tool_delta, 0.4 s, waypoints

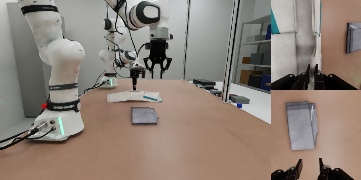R 107 94 759, 0 100 0, 100 0 -2, 40. L -6 256 1206, 1 80 -60, 1 -60 -80, 12. Camera 340, 0 21 98, 100 0 0

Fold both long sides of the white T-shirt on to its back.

R500500500500500500499 L511506516498500499518
